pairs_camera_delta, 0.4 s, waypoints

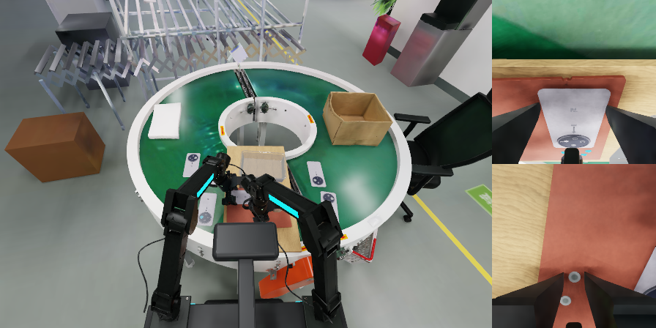R 46 227 924, -3 64 77, -27 -74 61, 23. L -47 142 992, 40 58 71, -2 -77 64, 74. Camera 922, 2 -64 -76

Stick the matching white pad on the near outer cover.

R: position x=+0 y=-7 z=-4 rotation rx=-0.6 ry=+0.0 rz=-0.1 grip=-23 | L: rotation rx=-0.1 ry=+0.0 rz=+0.0 grip=-15
